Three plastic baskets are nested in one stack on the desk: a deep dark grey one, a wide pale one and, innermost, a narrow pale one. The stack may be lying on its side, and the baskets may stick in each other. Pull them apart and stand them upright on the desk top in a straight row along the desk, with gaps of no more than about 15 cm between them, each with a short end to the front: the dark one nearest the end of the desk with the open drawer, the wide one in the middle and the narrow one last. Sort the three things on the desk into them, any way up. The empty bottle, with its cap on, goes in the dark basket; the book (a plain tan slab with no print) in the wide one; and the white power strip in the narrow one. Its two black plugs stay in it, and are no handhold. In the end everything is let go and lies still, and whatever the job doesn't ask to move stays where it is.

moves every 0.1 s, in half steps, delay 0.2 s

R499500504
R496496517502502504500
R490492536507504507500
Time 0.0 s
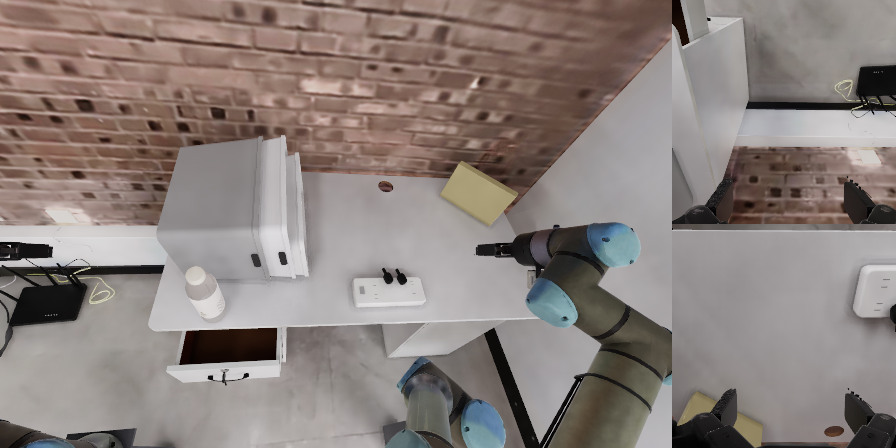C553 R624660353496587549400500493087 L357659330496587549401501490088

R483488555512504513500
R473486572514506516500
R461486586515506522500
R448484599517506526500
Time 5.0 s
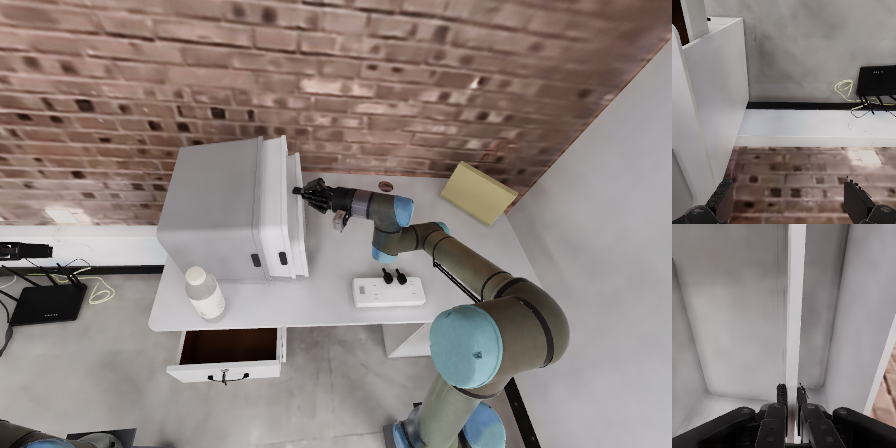C553 R491664395408522532476403497008 L357659330496587549401501490088

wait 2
R504502499
R508502501
R512500500
R510498501
R510496501
R510496501
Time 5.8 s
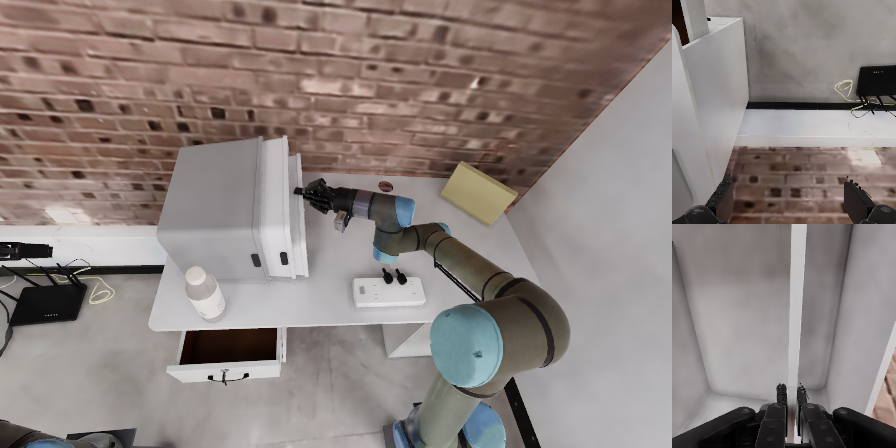C553 R492665395408522532476403497009 L357659330496587549401501490088

R510494501
R508494499
R506492499
R506494499
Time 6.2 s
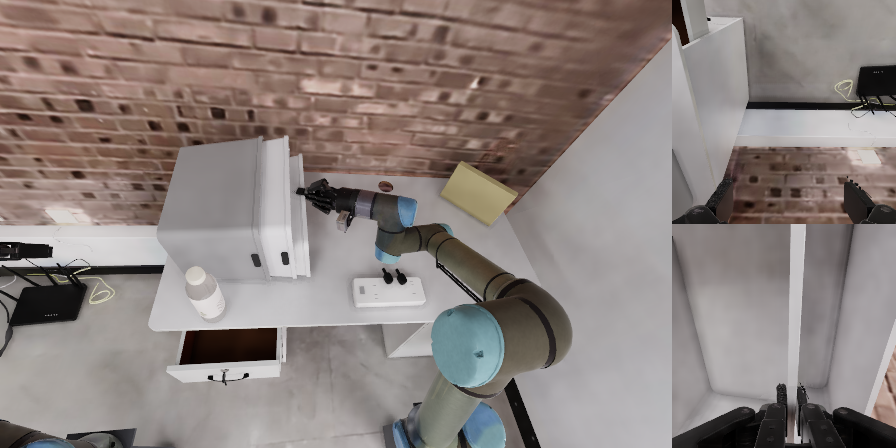C553 R493665396408522532476403498009 L357659330496587549401501490088

R506494499
R508494499
R508494499
R508492499
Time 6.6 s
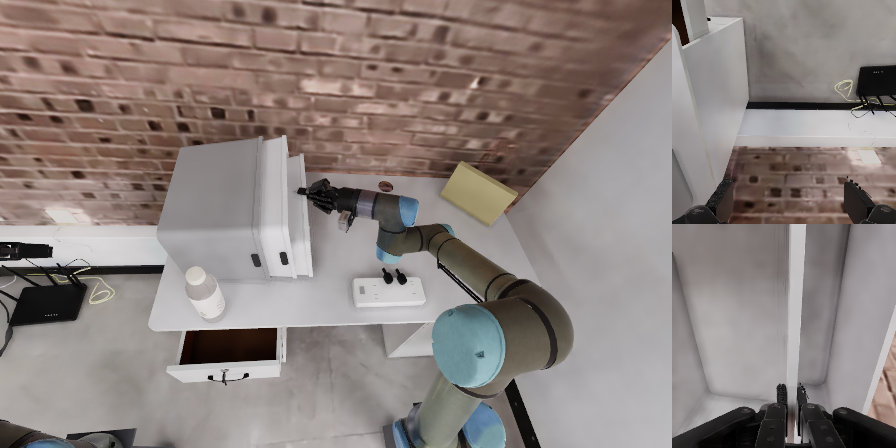C553 R494665396408522532476403498008 L357659330496587549401501490088

R506492499
R506492499
R506494499
R506494499
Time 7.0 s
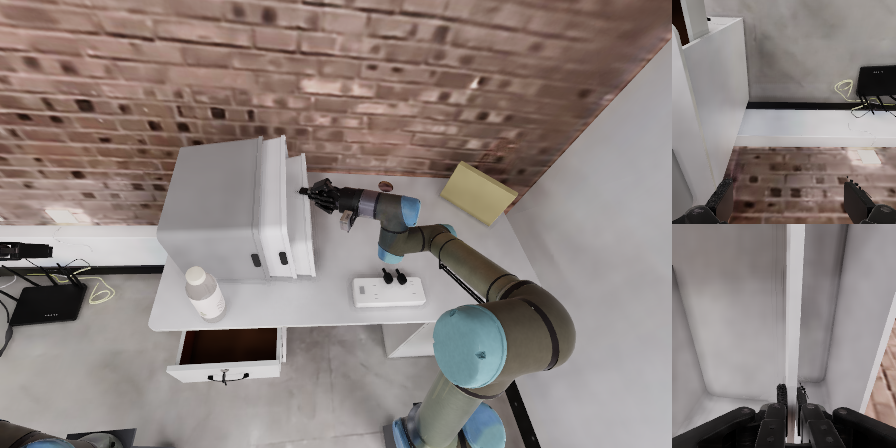C553 R495665396408522532476403498008 L357659330496587549401501490088

R504494499
R502494500
R502494500
R502494500
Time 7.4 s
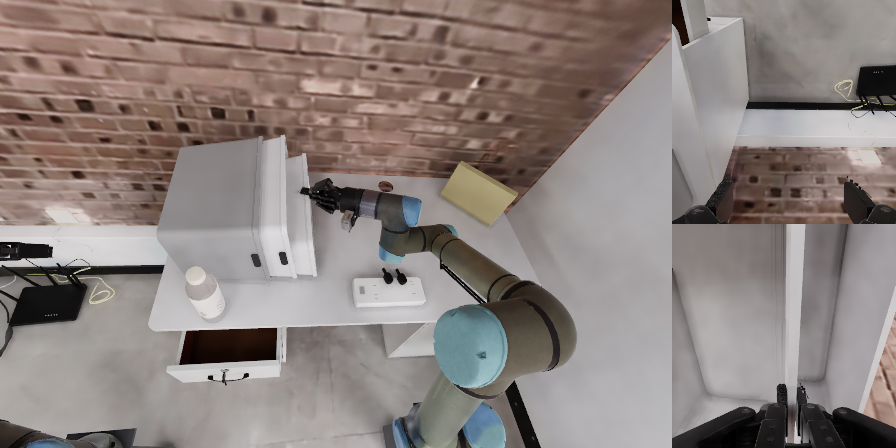C553 R496665396408522532476403498008 L357659330496587549401501490088

R502494500
hold
hold
hold
hold
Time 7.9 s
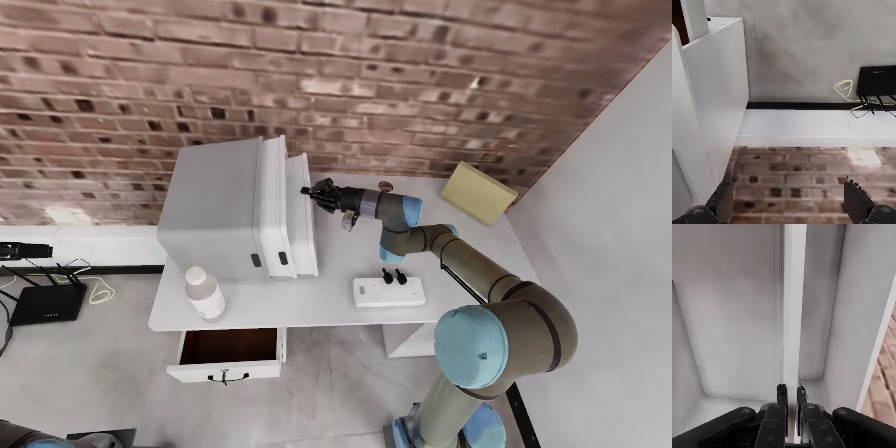C553 R496664396408522532476403497008 L357659330496587549401501490088

R517494504
R562480512499500496492
R615462519
R650448519
R645446512500500502492
R603458503
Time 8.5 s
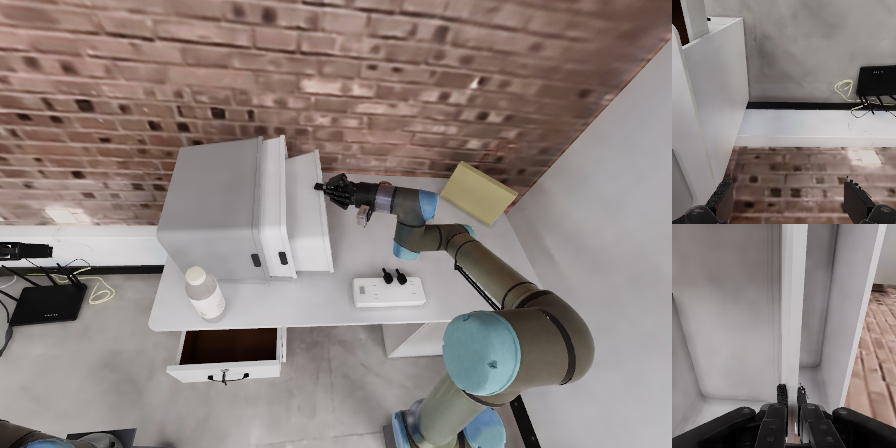C553 R509660398408524532474403497008 L357659330496587549401501490088

R548480500
R512496498
hold
hold
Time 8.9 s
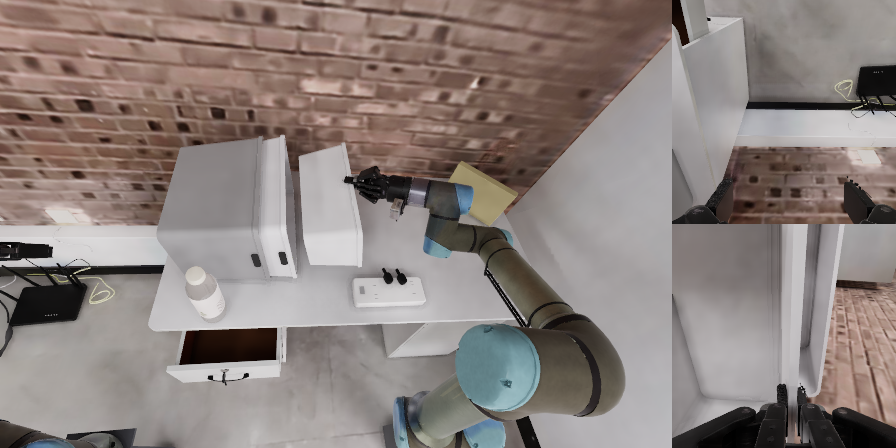C553 R526653399408523532475403497008 L357659330496587549401501490088

hold
R504502503
R514500514503506494492
R532496528506512485492
R552492540511518472492
R572490543514518464492
R590490541514520454492
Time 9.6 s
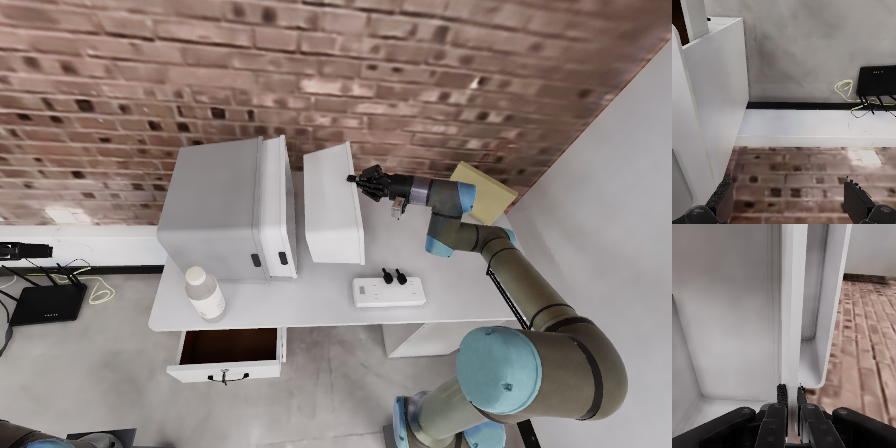C553 R528653401410526536471404497008 L357659330496587549401501490088

R607492531515520446492
R621490515512518440492
R632490493510514434492
R640488472503508431492
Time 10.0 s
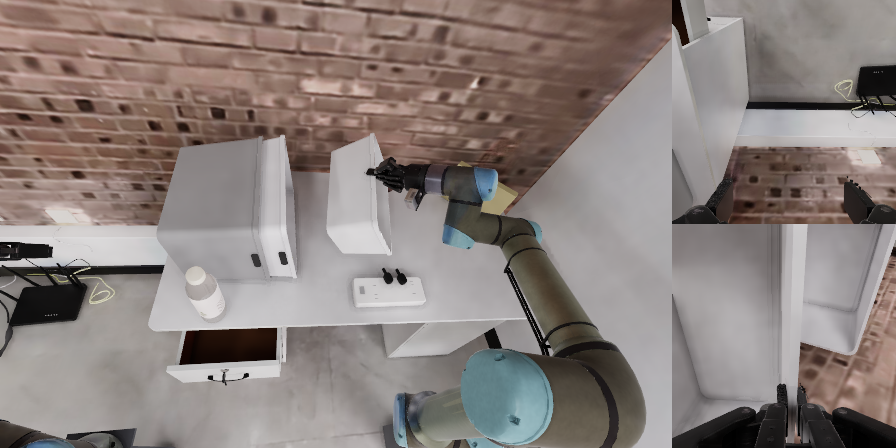C553 R543652408425544548447415494008 L357659330496587549401501490088

R642486447499504430492
R640484429493498432492
R632482412492496435492
R619480406488492441492
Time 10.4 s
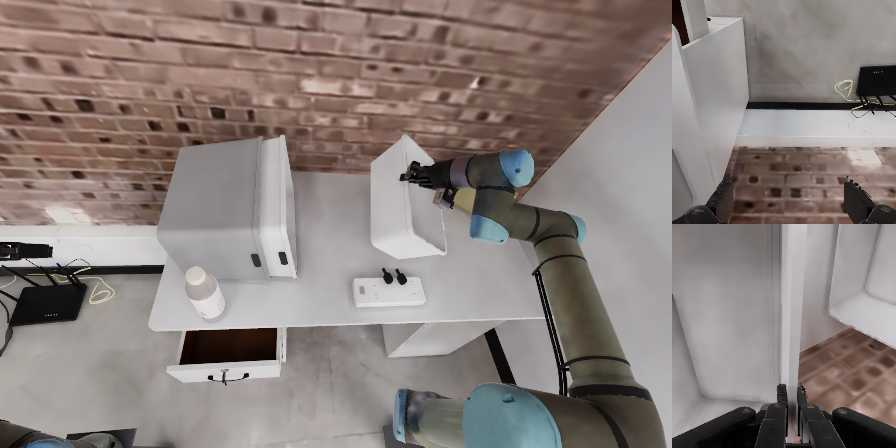C553 R571650403456572554414449496008 L357659330496587549401501490088

R605480404487492449492
R586480414485490460492
R564484431488492469492
R539488457491494481492
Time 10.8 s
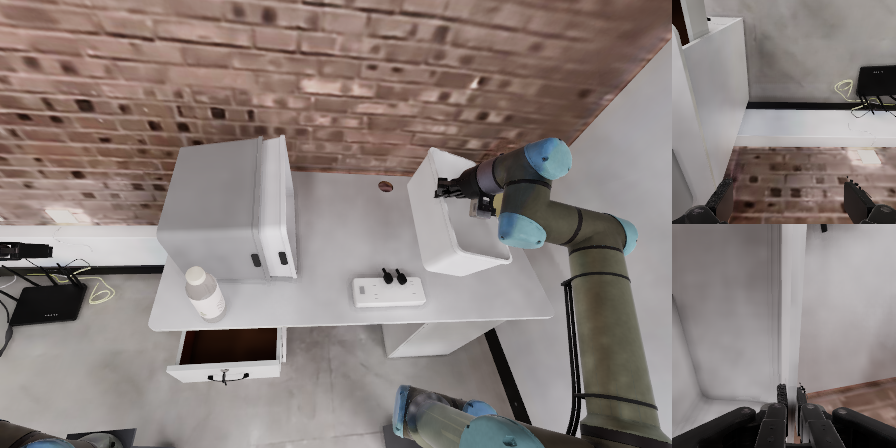C553 R591647386482587546402482494008 L357659330496587549401501490088

R516494480497498490492
R503496496
hold
hold
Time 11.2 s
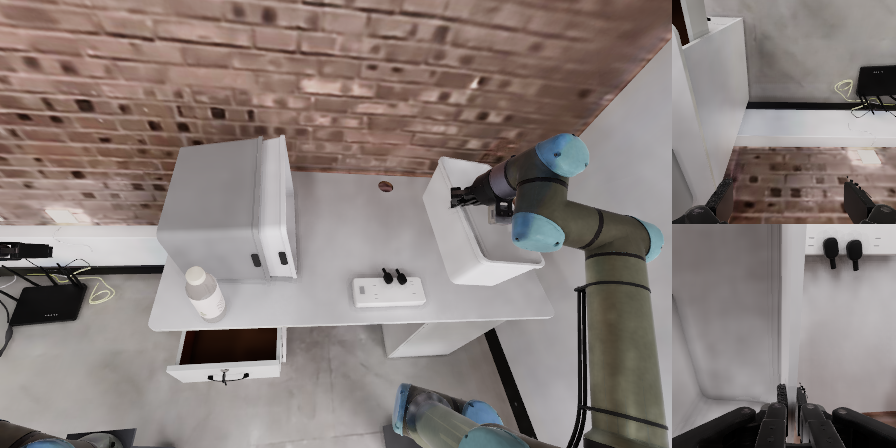C553 R598645379491591541401493492008 L357659330496587549401501490088

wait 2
R508516503502500498492
R523556505501500492492
R545608504502500484492
R556644497501500478492
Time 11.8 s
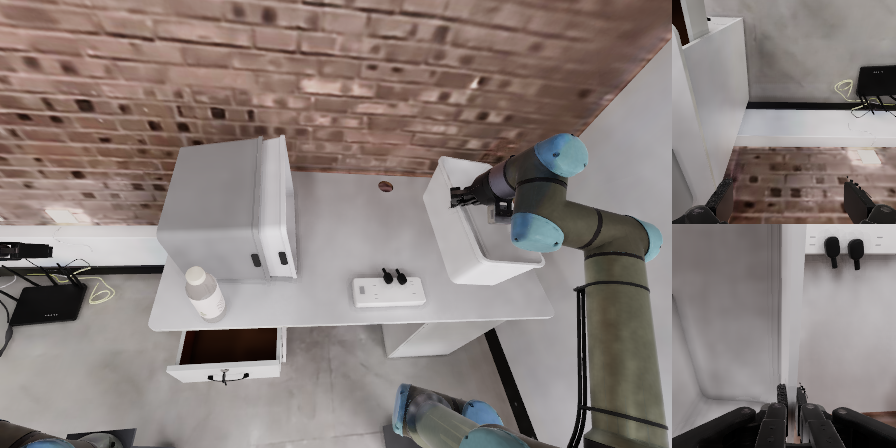C553 R599646379492590542400495492008 L357659330496587549401501490088

R561656486503502475492
R552638479501502478492
R536596481500502486492
R517544490499500494492
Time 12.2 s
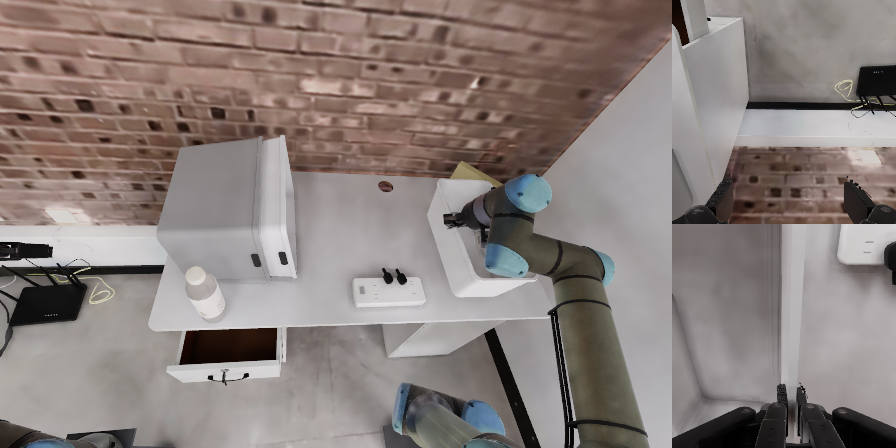C553 R608671378504590543401508492008 L357659330496587549401501490088

R504510498
R500500500
hold
hold
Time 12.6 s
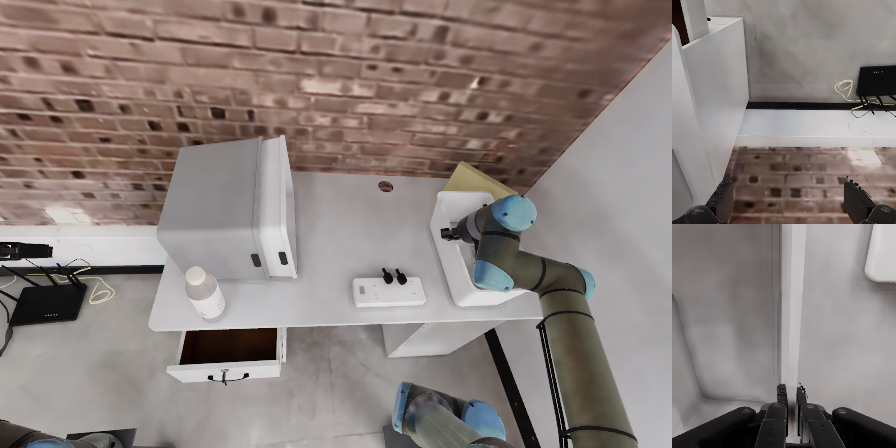C553 R611679376508590543401512493008 L357659330496587549401501490088

R500504500500498502492
R500508502501498506492
R500512502499498508492
R499510504499500510492
R498508502499500506540
R500504502500500502540
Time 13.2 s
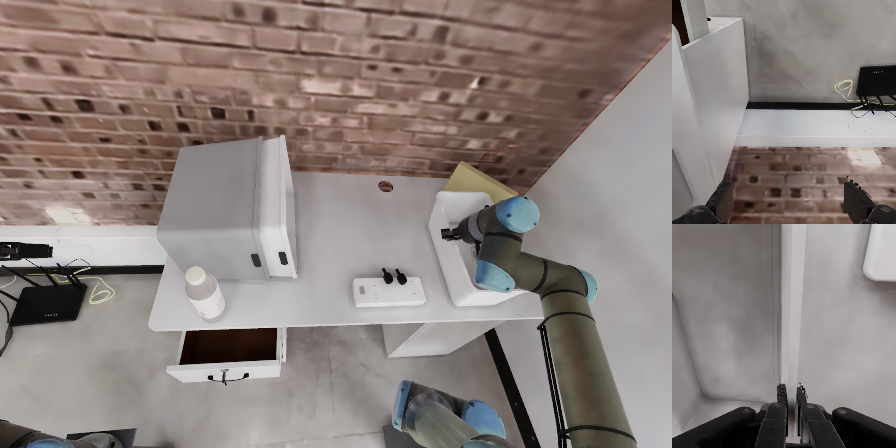C553 R611681377504590543401508492008 L357659330496587549401501490088

R500502500500500500540
R500502500500500500540
R500490498500500500540
R500478498500500500540
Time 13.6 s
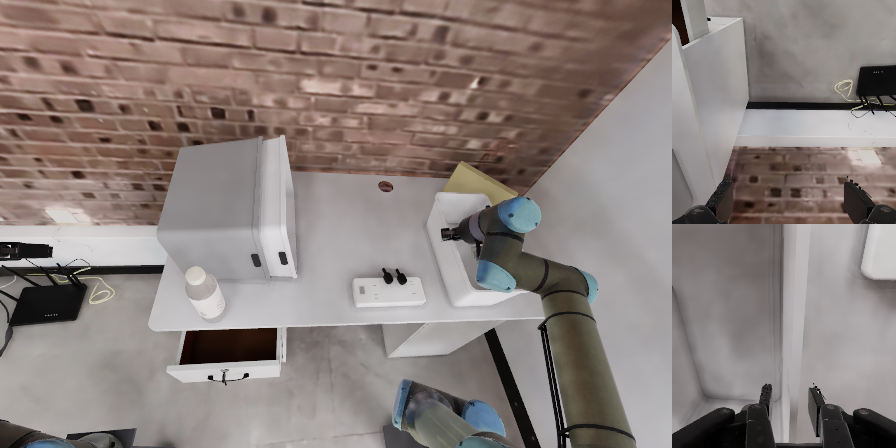C553 R611681377502590543401507492039 L357659330496587549401501490088

R500466498500500500530
R500464500500500500518
R500464500500500500506
R500466500
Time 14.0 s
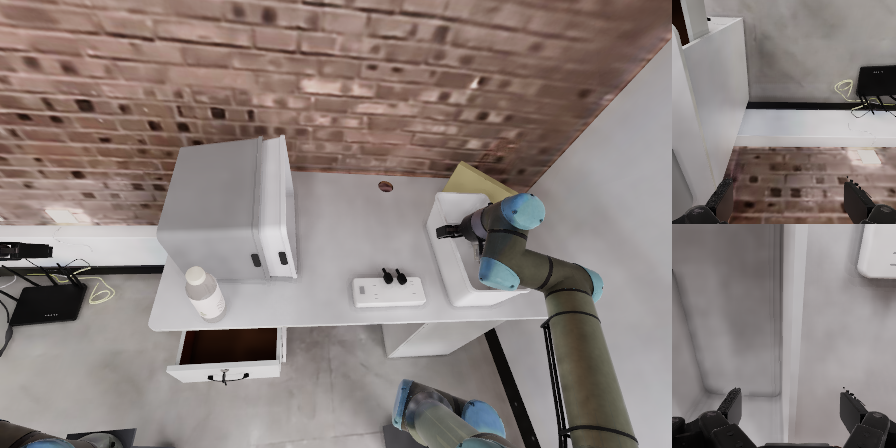C553 R611677377502590543401507492084 L357659330496587549401501490088

R500466500
R500468500
R500478500
R500492500
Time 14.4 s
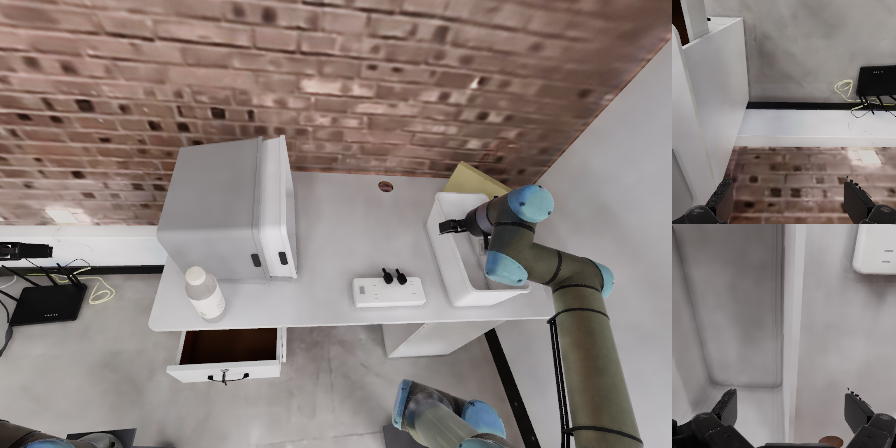C553 R611671377502590543401507492087 L357659330496587549401501490088

hold
hold
R496500499498494498500
R481504492493482495500
R458508483489462491500
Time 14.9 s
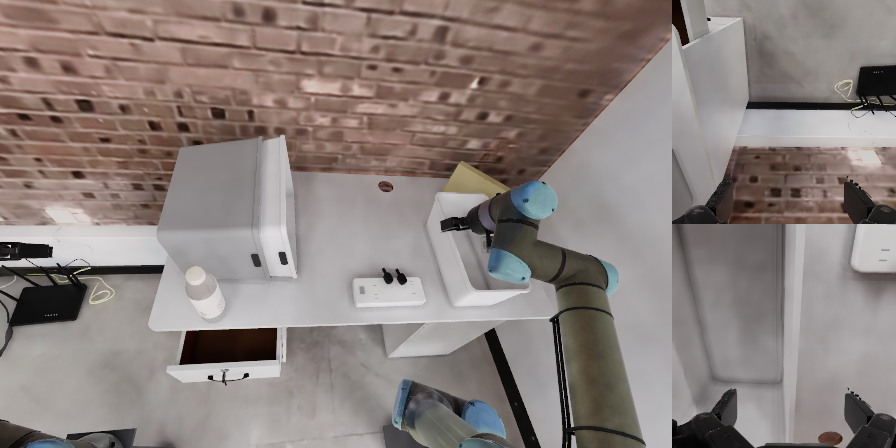C553 R611670377502590543401507491087 L357659330496587549401501490088

R438514474484446488500
R427514467482434486500
R424516461482428484500
R426514457484428486500
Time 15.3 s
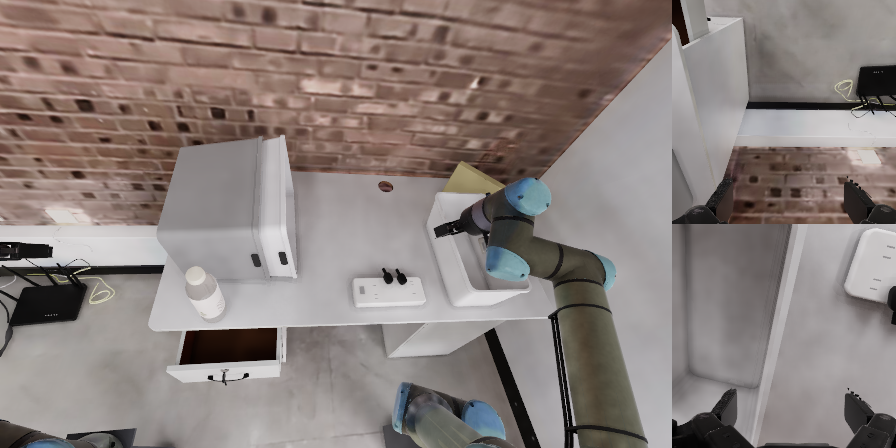C553 R603671374498593536406511467087 L357659330496587549401501490088

R434512458486434488500
R449508464489446491500
R467504478491464495500
R485502490496484497500
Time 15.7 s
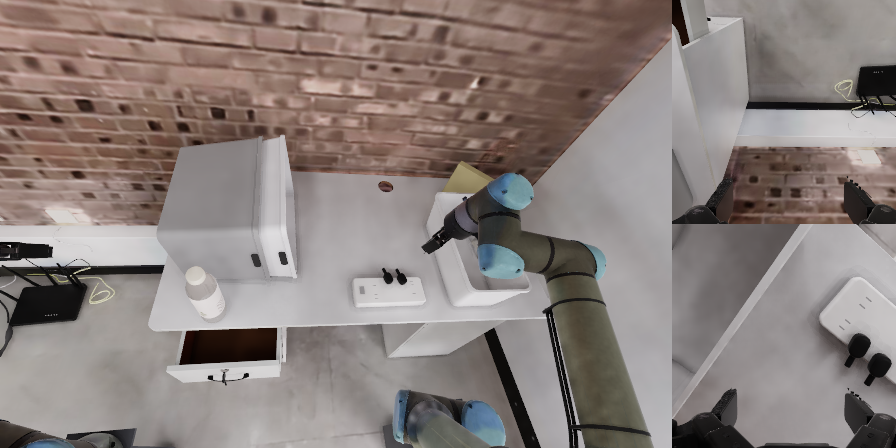C553 R591673366493597525430513430087 L357659330496587549401501490088

R494500499
hold
hold
hold
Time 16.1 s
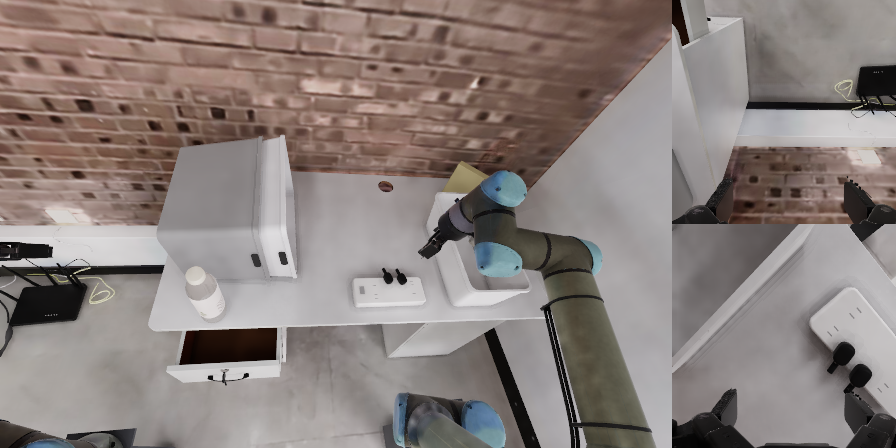C553 R588674364492597522438512422087 L357659330496587549401501490088

R481518492498488498500
R433560466489456491500
R376610429480418482500
R348640397473394477500
R362634387475396477500
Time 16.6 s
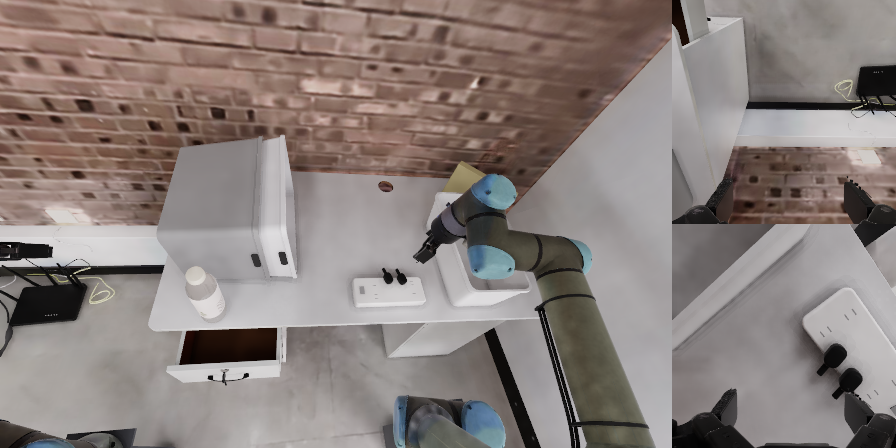C553 R581680361492598517451511413087 L357659330496587549401501490088

R408596409482424484500
R458546453491462493500
R490512487498490498500
hold
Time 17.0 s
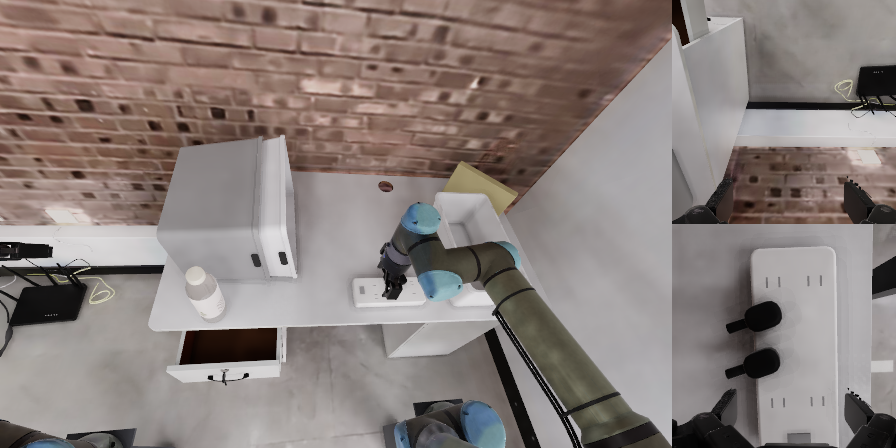C553 R560700344499600501504501400087 L357659330496587549401501490088

hold
hold
hold
R500510498
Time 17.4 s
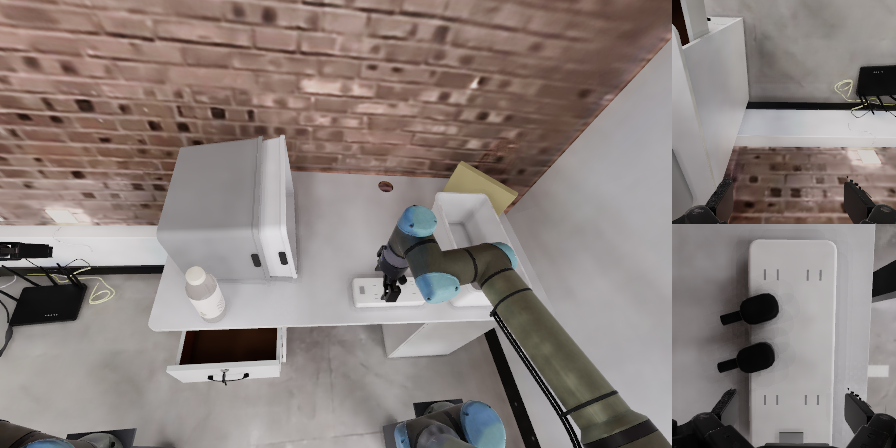C553 R559701343500600500508500400087 L357659330496587549401501490088

R498518498
R498522498
R498520498
R500518498
R500516498
R500514498
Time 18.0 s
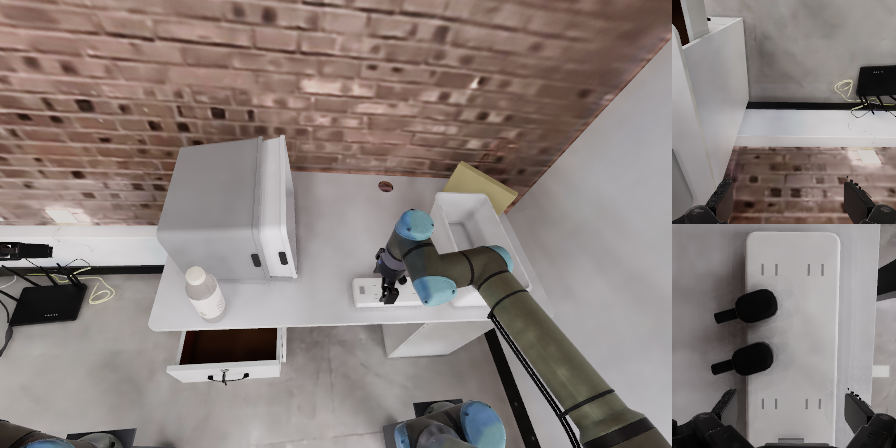C553 R558705343500600500508500400087 L357659330496587549401501490088

R500512498
R500512498
R500512500
R500512500
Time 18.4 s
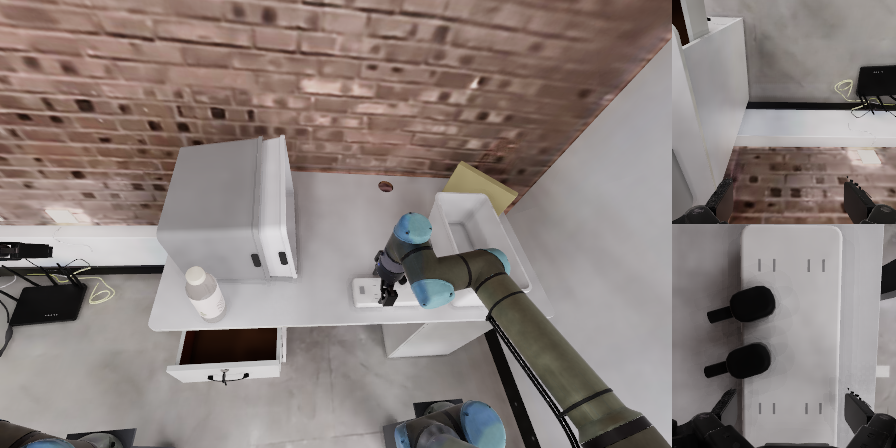C553 R558707342500600500508500400087 L357659330496587549401501490088

R500510500
R500508500
R500508500
R500508500
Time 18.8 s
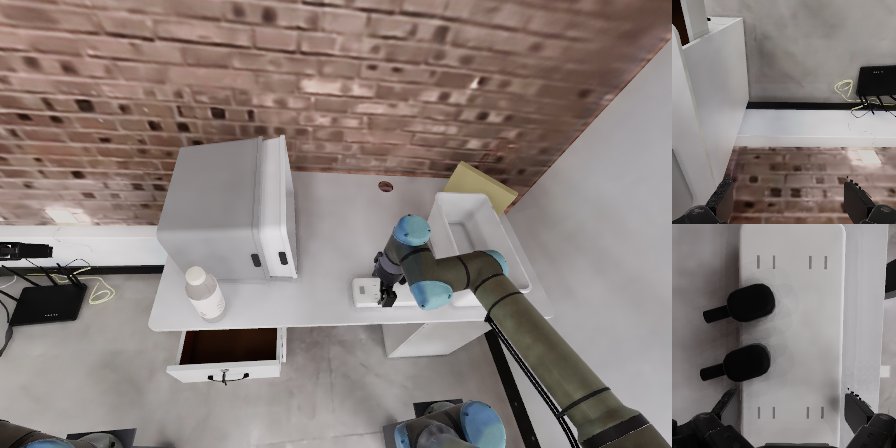C553 R558709342500600500508500400087 L357659330496587549401501490088

R500506498
R500506498
R500506498
R500506500
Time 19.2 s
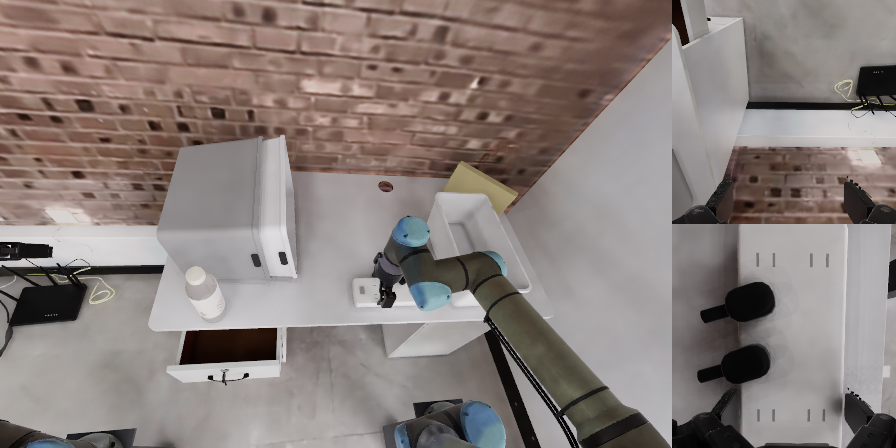C553 R558710342500600500508500400087 L357659330496587549401501490088

R500506500
R500506500
R500508500
R500508500
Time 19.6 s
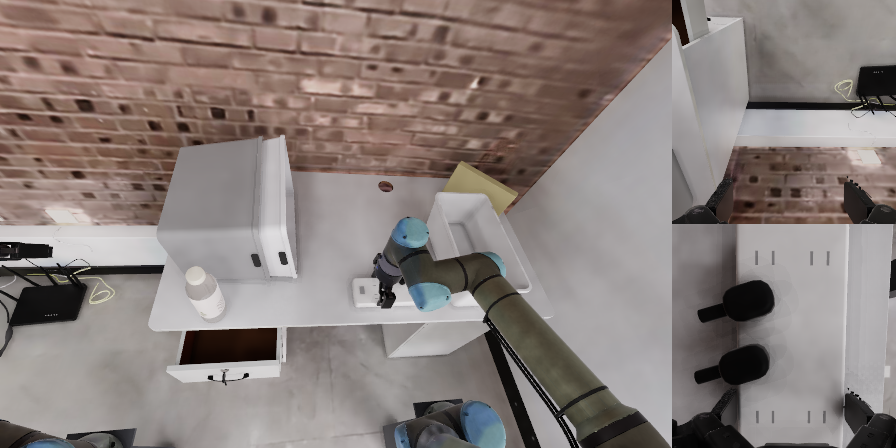C553 R558711342500600500508500400087 L357659330496587549401501490088

R502508500
R502504500
hold
hold
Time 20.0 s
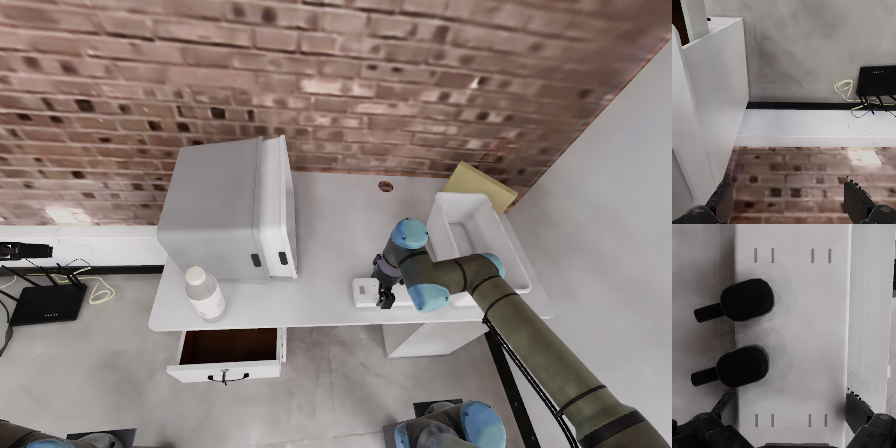C553 R558712342500600500508500400087 L357659330496587549401501490088

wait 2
R500504500
R500508500
R500512500
R500512500
R500508500500500500460
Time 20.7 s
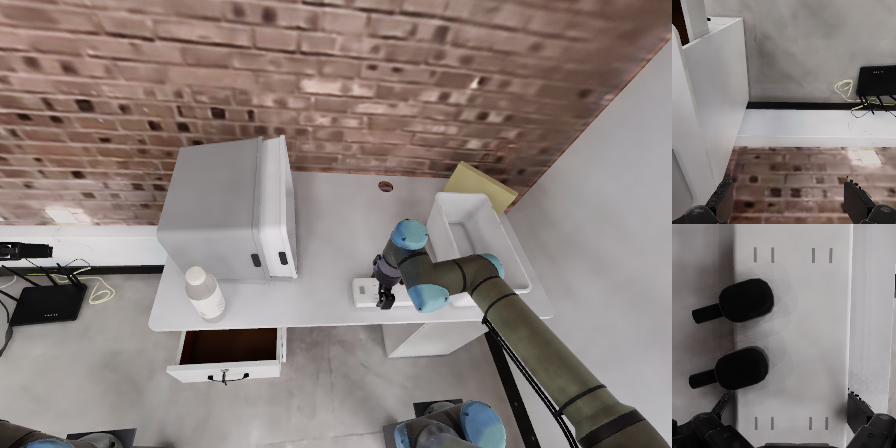C553 R558713342500600500508500400087 L357659330496587549401501490088

R500504500500500500460
R500500498500500500460
R500500498500500500460
R500500500500500500460
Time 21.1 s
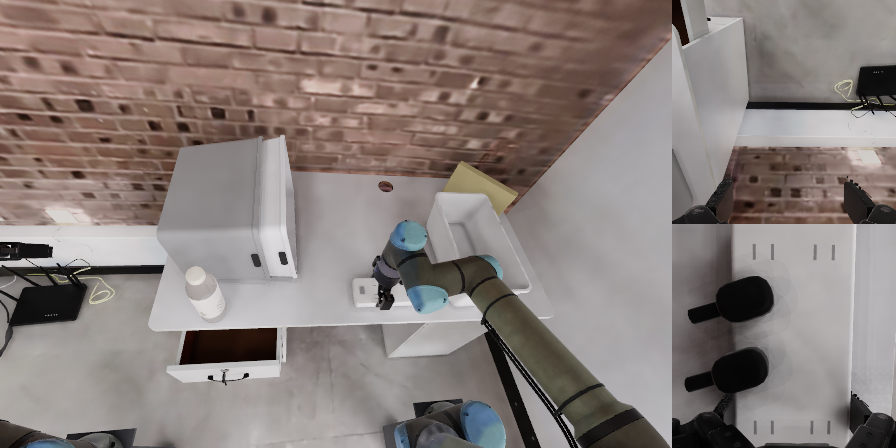C553 R558714342500600500508500400085 L357659330496587549401501490088

R500502500
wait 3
R500488498
R500476498
R500466498
R498464502
R498476502
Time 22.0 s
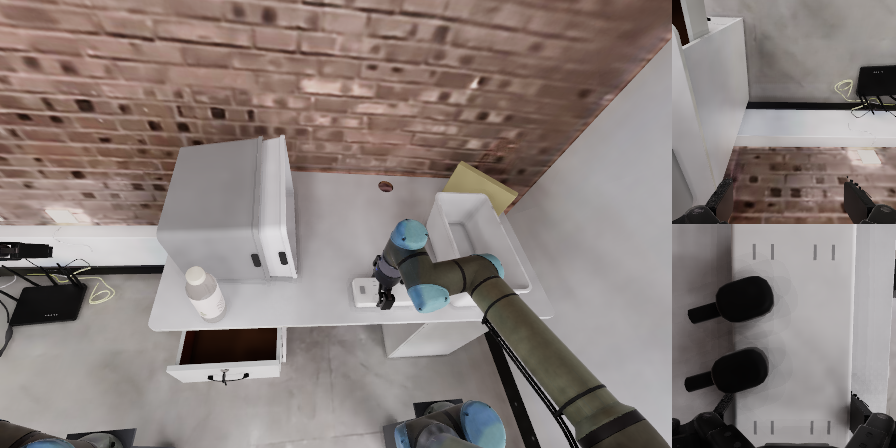C553 R558712342500600500508500400085 L357659330496587549401501490088

R498486502
hold
hold
hold
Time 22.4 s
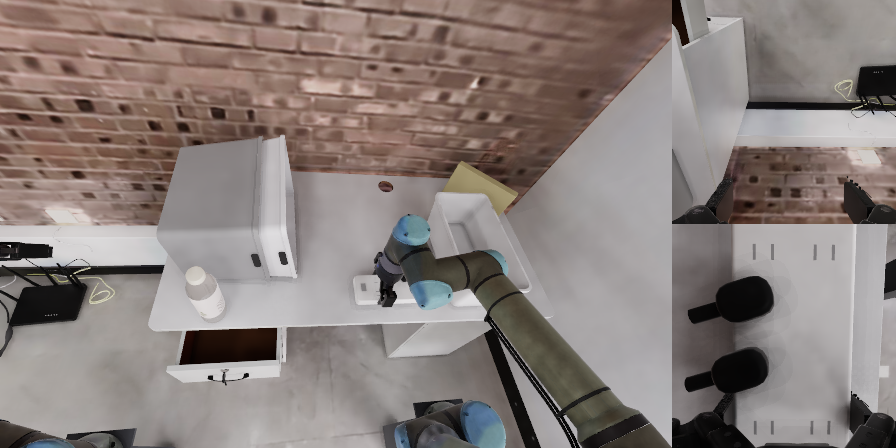C553 R558709342500600500508500400085 L357659330496587549401501490088

hold
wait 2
R503480508500506500490
R513426525500526500490
R525360539500548502490
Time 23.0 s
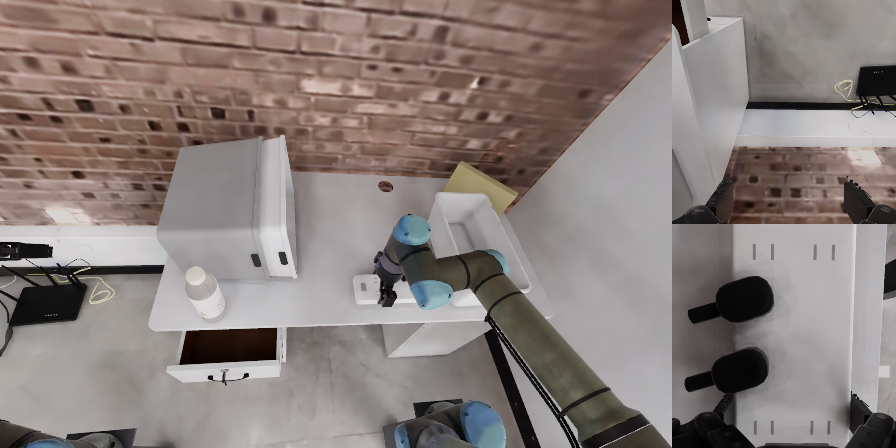C553 R558708342500600500508500400085 L357659330496587549401501490088

R537316540500564502490
R538322525500562502490
R530370510500546500490
R514440502500522500490
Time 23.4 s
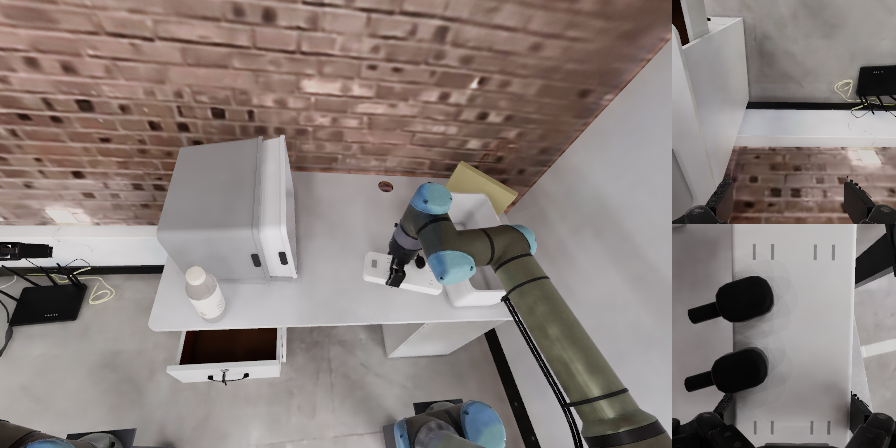C553 R562688347499600500485500401085 L357659330496587549401501490088

R506486501
hold
hold
hold
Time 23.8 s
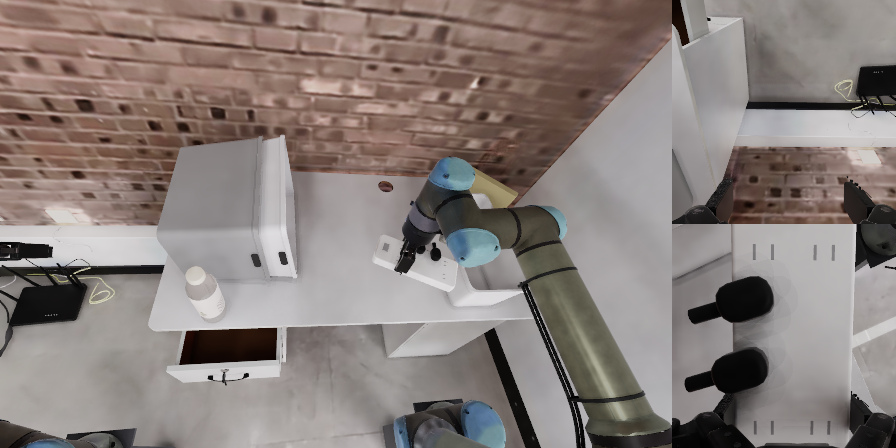C553 R565672349499600500465500406085 L357659330496587549401501490088

hold
R512500515500508500490
R547496554500528500490
R600490606500558500490
R658488647500584500490
R704490659500600500490
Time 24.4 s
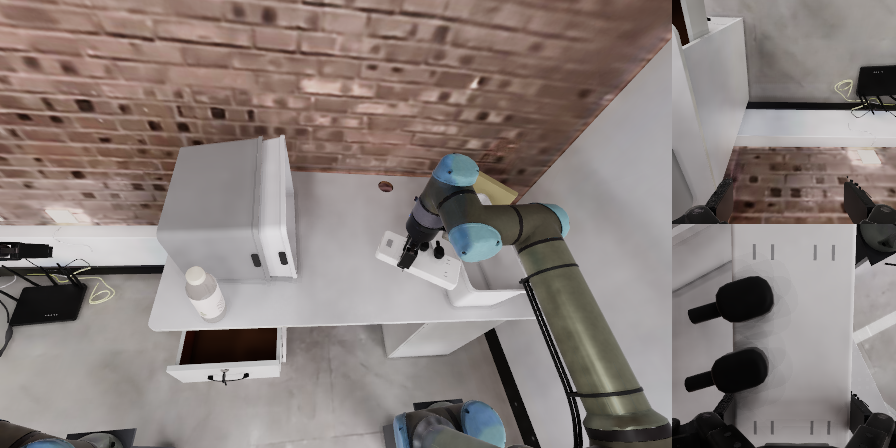C553 R570671354499600500456500410085 L357659330496587549401501490088

R733494647498604500490
R737498621498598500490
R708502584498580500490
R643504548500554498490
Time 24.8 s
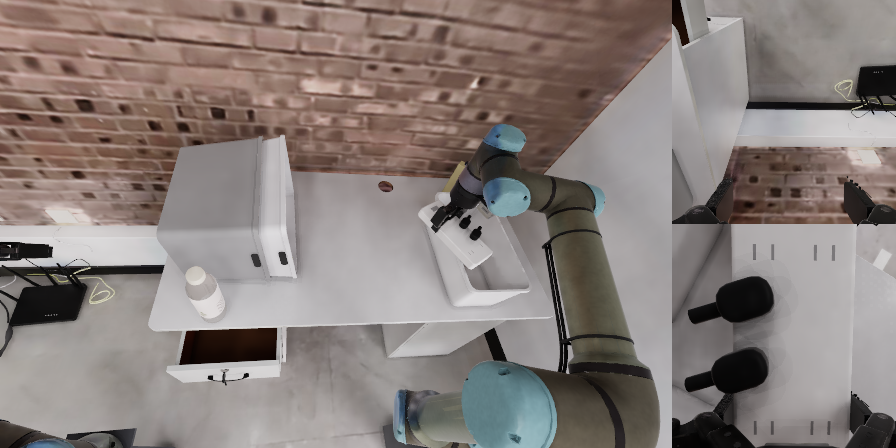C553 R606669381500600501413500451085 L357659330496587549401501490088

R567502520500524498490
R517500504500506500490
hold
hold
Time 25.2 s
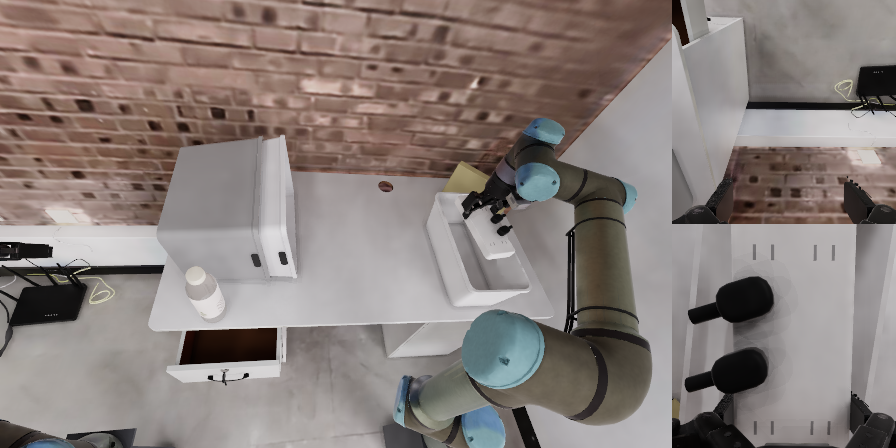C553 R630670389500600500402500480085 L357659330496587549401501490088

hold
hold
R502518502500502500490
R510566501500506500490
R518628496500512500490
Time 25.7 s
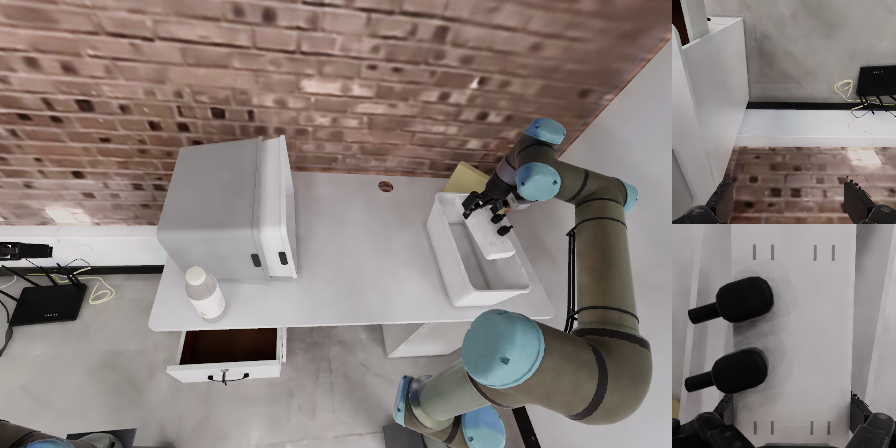C553 R630670389500600500402500479085 L357659330496587549401501490088

R520672481500516500490
R516682468500516500490
R509662459500514500490
R506612465500510500490
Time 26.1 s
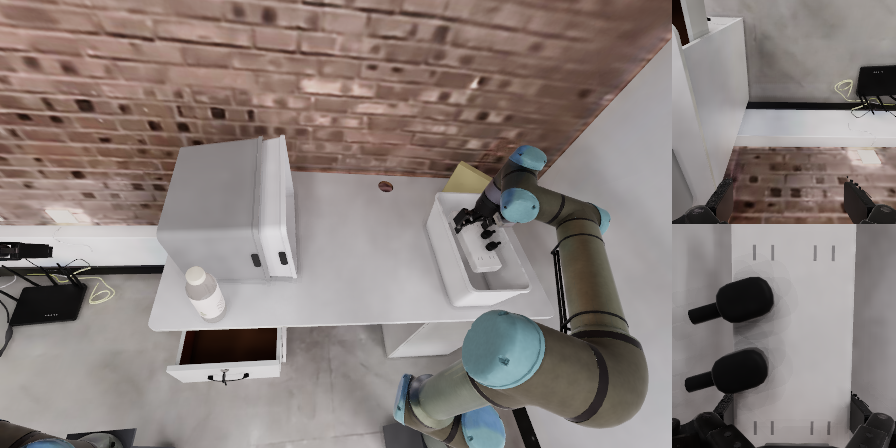C553 R632693388500600500401500486085 L357659330496587549401501490088

R502552482
R501512496
hold
hold
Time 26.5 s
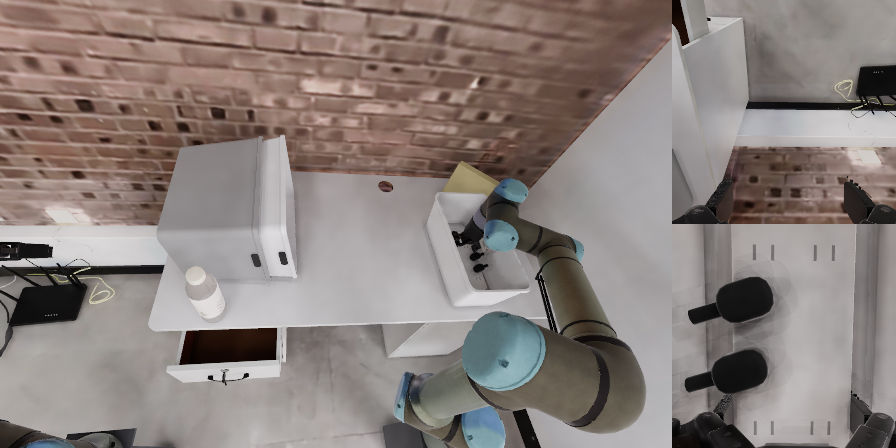C553 R633711383500600500400500492085 L357659330496587549401501490088

hold
R500502500
R500504500
R500508498
R500506498
R500506500
R500504500
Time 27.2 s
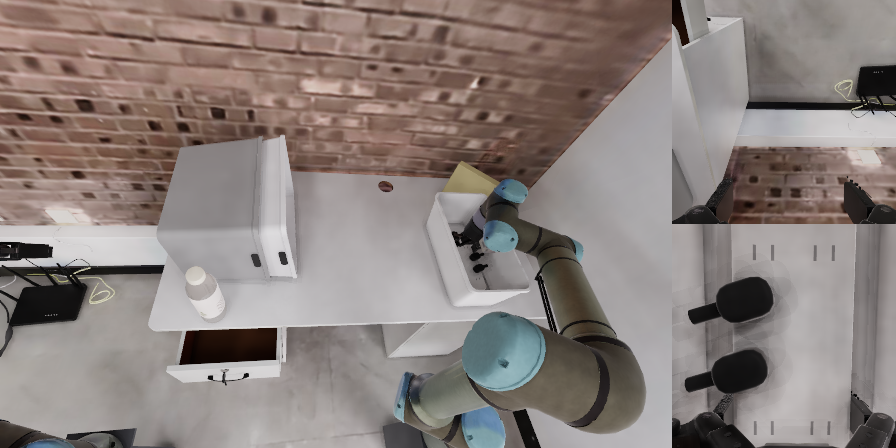C553 R633711383500600500400500492085 L357659330496587549401501490088

R500506500
R500508500
R500506500500500500514
R500504500
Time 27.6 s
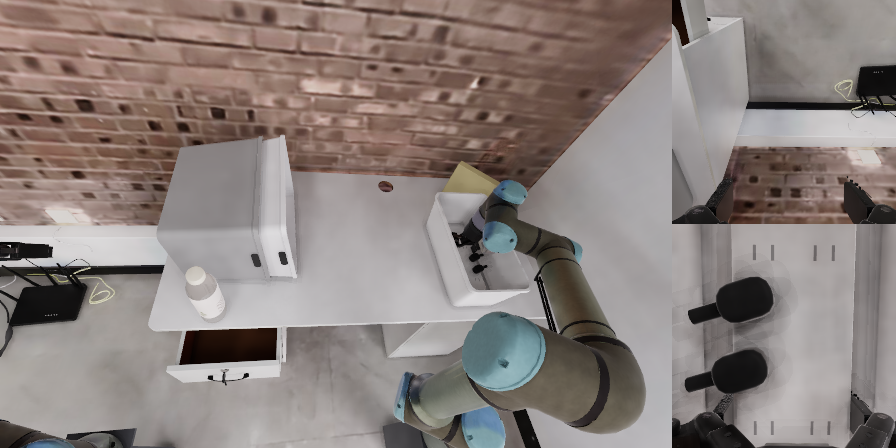C553 R633712383500600500400500492085 L357659330496587549401501490088

hold
hold
R500494500
R500488500
